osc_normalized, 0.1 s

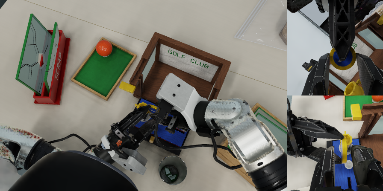R 270 24 135, -6 75 -66, 100 1 -9, 23. L 258 32 127, 89 -39 24, -8 -65 -76, 35. Camera 99 -34 681, 32 17 -93, 46 -89 0

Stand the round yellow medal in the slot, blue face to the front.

[-0.002, 0.006, 0.000, 0.009, -0.003, 0.010, 1.00, 0.000, 0.000, 0.000, 0.000, 0.000, 0.000, 0.41]
